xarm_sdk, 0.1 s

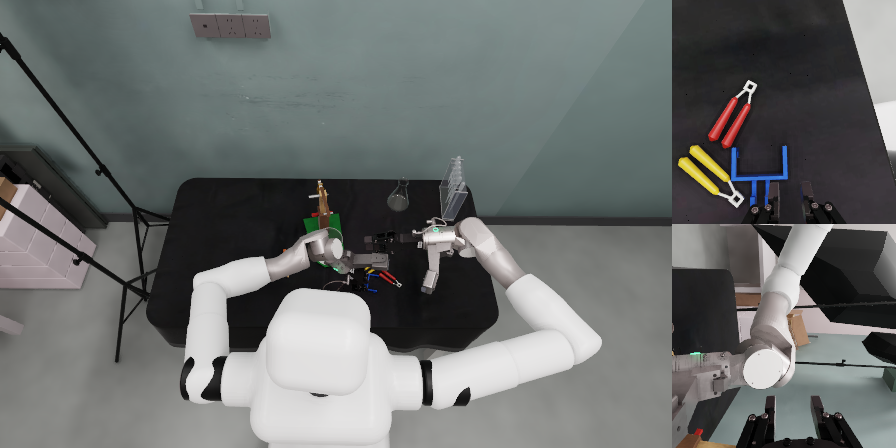R 356 -111 354, -1 99 -17, 0 17 99, 33. L 360 -124 59, -8 -51 -86, -99 14 1, 19. Camera -128 -15 1243, 52 0 -85, 2 -100 2
right.set_servo_cartesian([355.9, -111.0, 354.0, 99.8, -0.3, -179.7])
right.set_gripper_position(403)
left.set_servo_cartesian([360.1, -123.5, 59.3, 179.1, -31.1, -97.4])
left.set_gripper_position(236)

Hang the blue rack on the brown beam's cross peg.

right.set_servo_cartesian([355.9, -110.9, 353.8, 99.8, -0.3, -179.7])
right.set_gripper_position(404)
left.set_servo_cartesian([360.5, -128.6, 53.2, 179.5, -30.6, -98.1])
left.set_gripper_position(229)
